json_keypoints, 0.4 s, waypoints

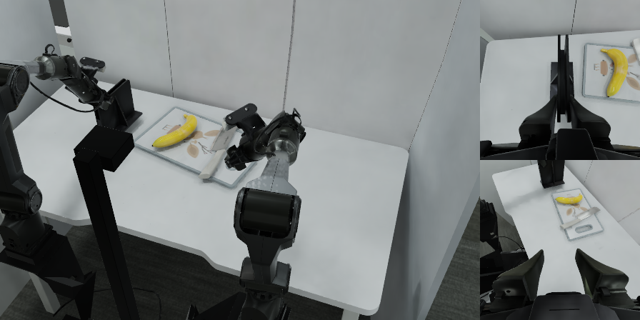R 245 -154 234, 34 57 -75, 88 -47 5, 55. L 416 338 137, 50 -4 -86, -8 -100 0, 20. Camera -589 -472 1029, 69 26 -67, 35 -94 0
{"right": {"points": [204.8, -222.1, 324.4, 212.3, -136.7, 232.5, 278.5, -171.6, 236.0]}, "left": {"points": [355.3, 343.5, 240.8, 414.0, 318.7, 137.2, 417.1, 358.2, 137.1]}}

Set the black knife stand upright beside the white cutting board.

{"right": {"points": [204.7, -222.2, 324.5, 211.8, -136.5, 232.4, 279.3, -172.1, 236.2]}, "left": {"points": [357.4, 342.1, 223.1, 417.5, 331.3, 119.3, 417.6, 351.3, 119.2]}}
